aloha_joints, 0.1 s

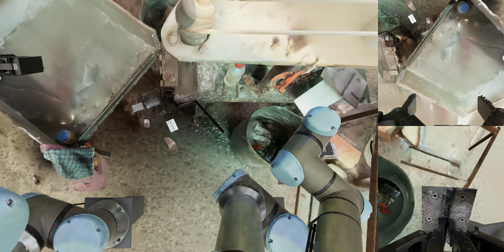R joints 47 -111 153 -122 -111 -130, 166 -360 519, -37 -14 -92, -93 3 37, 8. L joints 73 -127 112 -103 -81 -15, 370 327 905, 49 1 -87, -1 100 0, 88. Camera 158 4 1351, 19 -2 -98, 0 -100 2
[1.271, -2.221, 1.946, -1.793, -1.422, -0.261, 1.00, 0.826, -1.945, 2.669, -2.124, -1.929, -2.276, 0.09]

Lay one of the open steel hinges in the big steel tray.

[1.271, -2.221, 1.946, -1.793, -1.422, -0.261, 1.00, 1.115, -2.022, 2.558, -1.867, -1.886, -2.070, 0.00]
